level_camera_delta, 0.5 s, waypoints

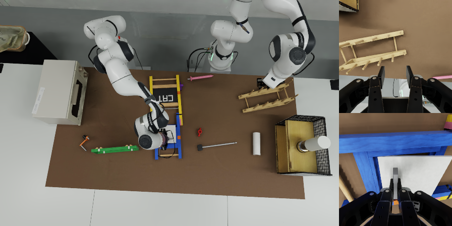R -18 1412 228, 28 94 17, -4 -17 98, 8. L 511 1155 472, 0 100 0, -100 0 -2, 43. Camera 1449, 0 96 27, 100 0 0

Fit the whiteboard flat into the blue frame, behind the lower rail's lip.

R501504500496498494492 L500500500499500500499
